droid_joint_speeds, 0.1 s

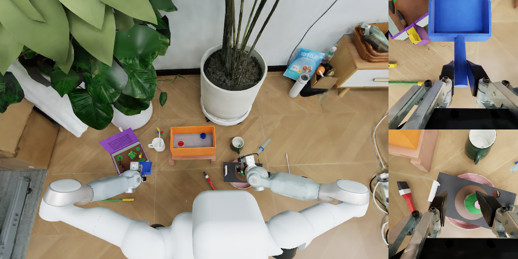R joints -7 23 -67 123 100 -17 51, 374 -209 234, 44 8 -89, 19 -98 0, 44. L joints -49 -25 137 -109 -116 10 -26, 338 399 178, 24 6 -97, -7 -99 -8, 17. Camera 44 59 1506, 41 0 -91, -5 -100 -2

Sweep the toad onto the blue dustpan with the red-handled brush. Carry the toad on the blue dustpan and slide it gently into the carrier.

[-0.29, -0.20, 0.28, -0.03, -0.09, -0.03, -0.15, 0.56, 0.46, -0.04, -0.22, -0.19, -0.05, -0.79, -0.39, 1.00]
